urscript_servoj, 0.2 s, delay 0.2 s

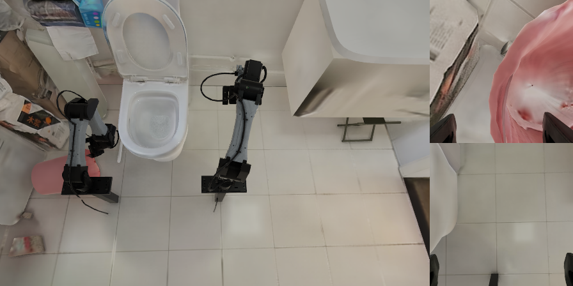R joints -13 77 98 -83 -6 -11, 278 -357 687, 49 0 -87, 0 -100 0, 98. L joints -2 160 56 8 -60 49, 257 445 176, -2 86 -51, -82 -30 -48, 67. Camera -256 -205 1505, 38 -6 -92, -2 -100 5
servoj([-0.2239, 1.3400, 1.7121, -1.4453, -0.1072, -0.1944]) # right
rq_move(0) # right
servoj([-0.0348, 2.7963, 0.9848, 0.1340, -1.0411, 0.8544]) # left
rq_move(82) # left

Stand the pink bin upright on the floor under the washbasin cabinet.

servoj([0.0324, 2.8411, 0.9922, 0.2445, -1.1097, 0.9148]) # left
rq_move(84) # left
